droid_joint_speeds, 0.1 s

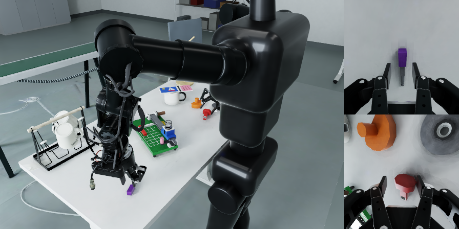R joints 86 -23 -71 107 -138 14 -36, 285 -247 27, 42 22 -88, -80 -37 -47, 60. L joints -97 60 69 -99 -61 0 14, 234 371 58, 8 -20 -98, 93 37 0, 37. Camera -257 801 704, 50 -69 -52, -81 -59 0

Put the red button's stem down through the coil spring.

[0.42, 0.13, 0.05, -0.35, 0.31, -0.65, 1.21, 0.32, 0.00, 0.00, 0.00, 0.00, 0.00, 0.00, 0.00, 0.59]
